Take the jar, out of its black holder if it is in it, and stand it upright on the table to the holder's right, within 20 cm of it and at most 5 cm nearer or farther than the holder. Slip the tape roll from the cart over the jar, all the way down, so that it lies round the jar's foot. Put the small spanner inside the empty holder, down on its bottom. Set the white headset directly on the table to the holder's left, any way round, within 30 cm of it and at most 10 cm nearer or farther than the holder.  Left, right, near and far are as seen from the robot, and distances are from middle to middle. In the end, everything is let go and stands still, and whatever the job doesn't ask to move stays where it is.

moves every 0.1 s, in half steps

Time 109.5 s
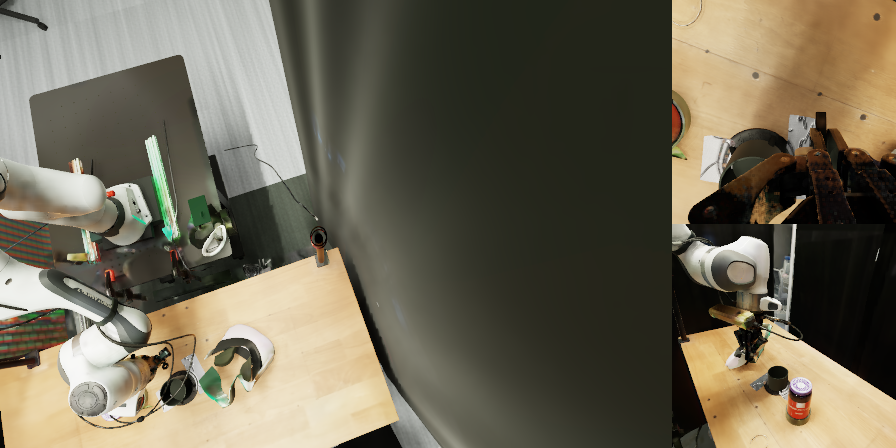C576 R372777215495599509577499564007e325646295

R508522408489494493492
R507526406489494493492
R508528402489494493492
R509528399488494493492
R507528420491494497492
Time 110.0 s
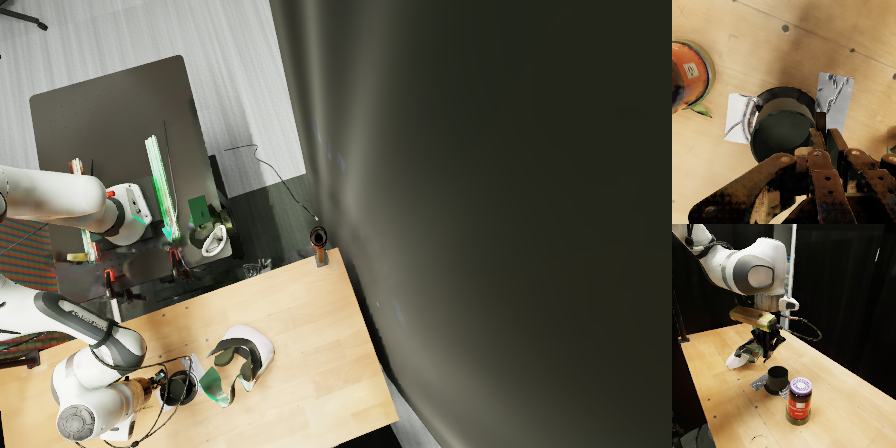C576 R372778200499600503576498565007e325649287

R508544437493496496492
R510554451493496498492
R508558456493496498492
R506550465494496500492
R506546471494496500492
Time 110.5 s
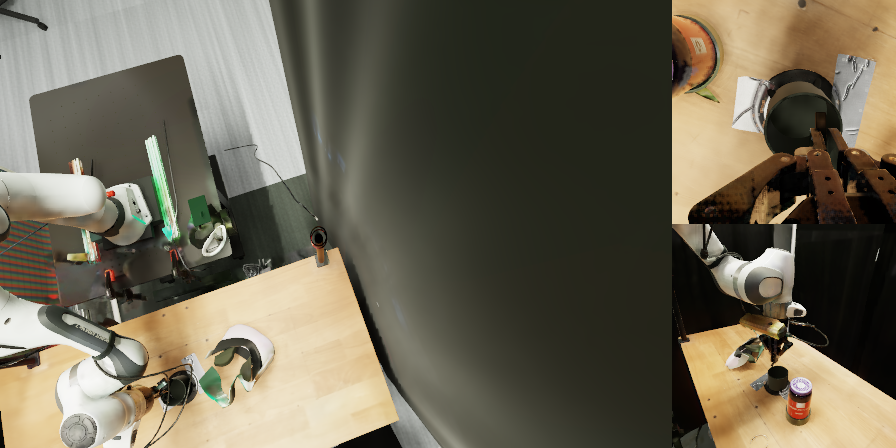C576 R372783195501600502576498565007e325653281

R506544477494496500492
R507542481494496502492
R506540484
R506540484
R507540483
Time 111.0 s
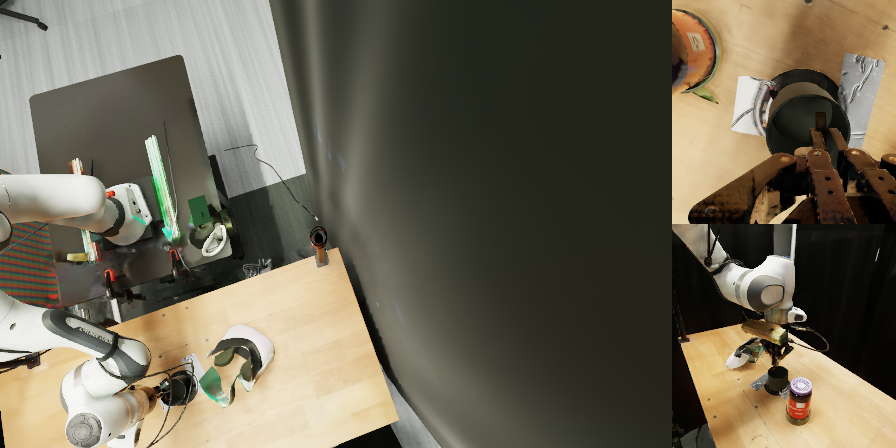C576 R372787194501600502575498566007e325655278

R508540485
R508534485
R510528484
R510522484
R508520485
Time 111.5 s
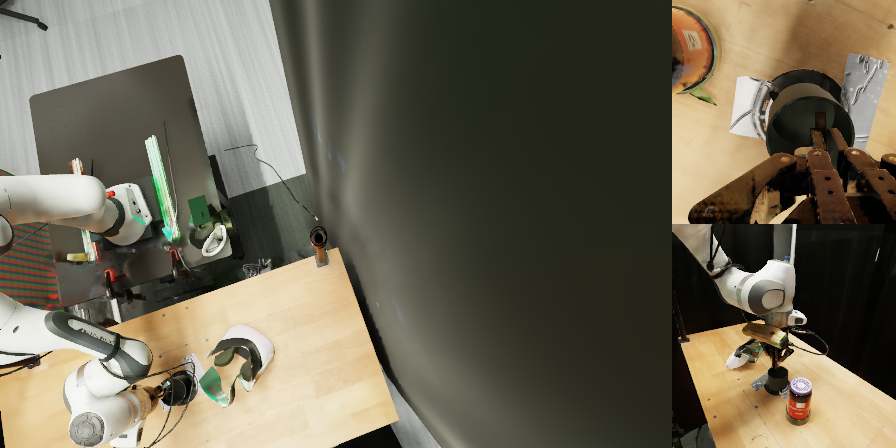C576 R372789194501600502574498567007e325656277

R509520487
R507520488
R507518489
R506514494
R503506495
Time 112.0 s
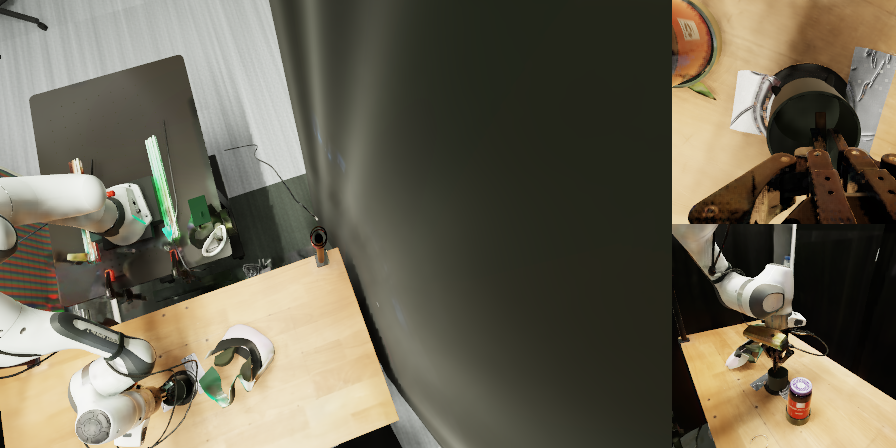C576 R373792192500600500574500567007e326657275

hold
hold
R498496501
hold
hold
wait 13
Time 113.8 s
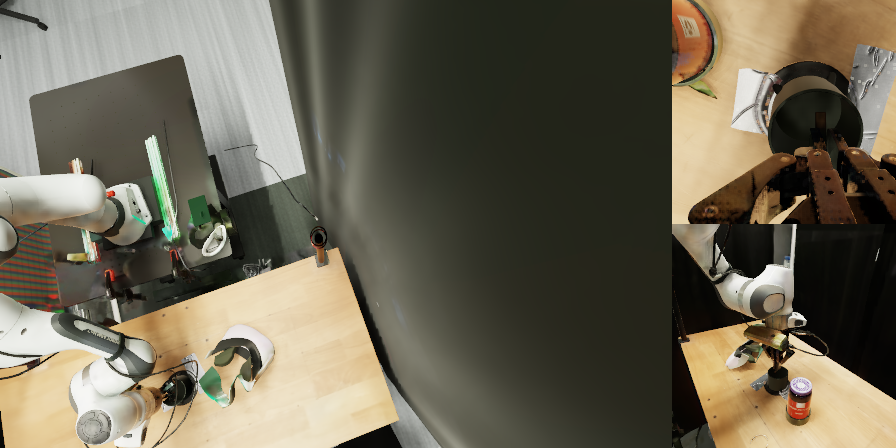C576 R373792192500600499574500567007e326657275

hold
hold
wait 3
R500516500
R500532500
R501546498
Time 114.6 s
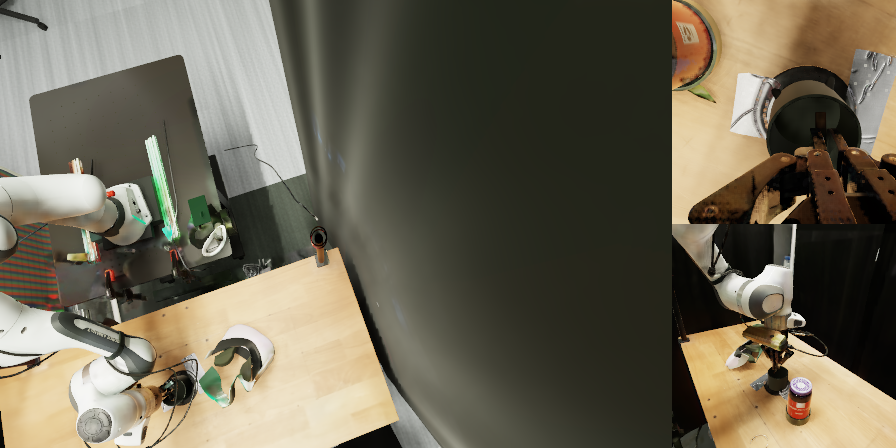C576 R372793193500600500574500567007e326657275

R502558493
R503562489
R502562487
R502554487
R504548486
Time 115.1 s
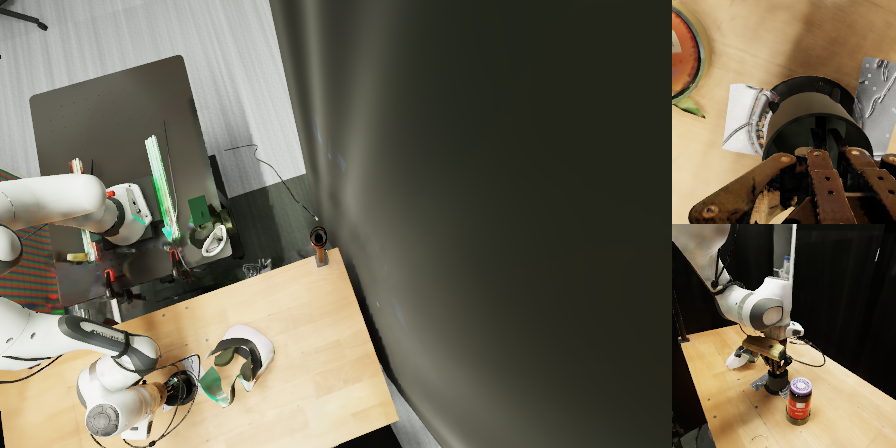C576 R372801194500600500574500567007e326660271

R506538484
R507532483
R507528483
R507526483
R507524481
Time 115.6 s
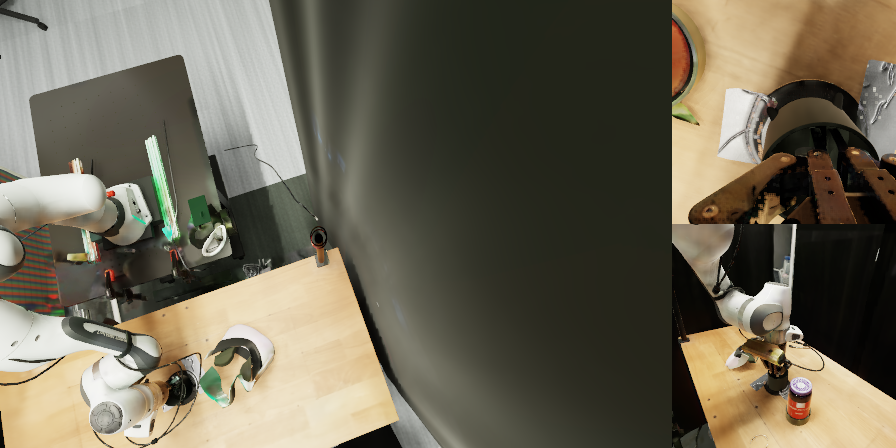C576 R372804194500600500574500567007e327662270

R507522481
R507520481
R507518481
R507518481498500499514
R506516484498500499511
